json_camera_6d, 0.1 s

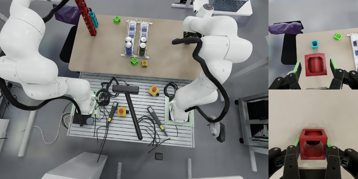R 481 -440 1176, 0 27 96, 100 7 -1, 45. L -371 -616 845, 3 -25 97, 100 8 -1, 73. Camera 1042, 1 -26 -96
{"right": {"position": [0.481, -0.440, 1.176], "rotation": [0.066, -0.962, 0.265, 0.998, 0.065, -0.014], "gripper": 0.045}, "left": {"position": [-0.371, -0.616, 0.845], "rotation": [0.078, -0.964, -0.252, 0.996, 0.083, -0.011], "gripper": 0.073}}

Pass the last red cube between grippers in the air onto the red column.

{"right": {"position": [0.479, -0.446, 1.160], "rotation": [0.066, -0.961, 0.269, 0.998, 0.067, -0.005], "gripper": 0.005}, "left": {"position": [-0.370, -0.611, 0.828], "rotation": [0.078, -0.964, -0.252, 0.996, 0.083, -0.011], "gripper": 0.074}}
